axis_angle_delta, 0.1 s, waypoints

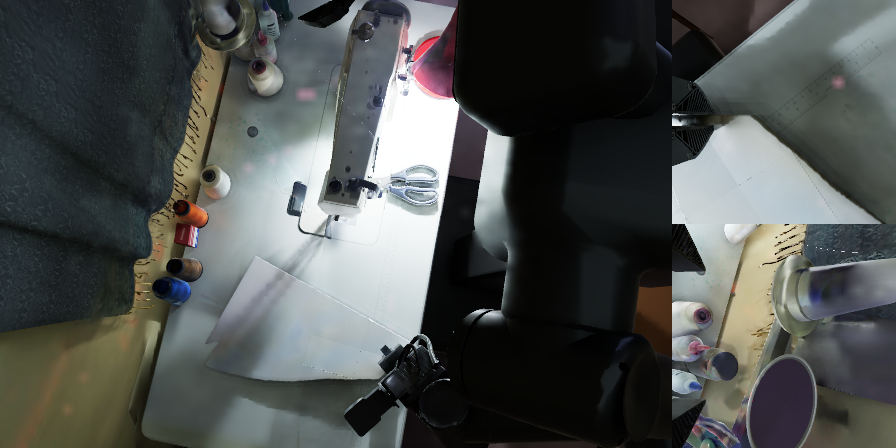R 370 -322 258, 77 25 -59, 30 -95 -1, 103. L 45 296 33, 1 0 -100, 79 -61 0, 9. Camera 185 208 1141, 3 -15 -99, -98 -20 0

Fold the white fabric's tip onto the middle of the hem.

left position: -0.4 -0.1 -0.1; rotation: -0.09 0.92 -0.39 0.3; gripper: 0.0
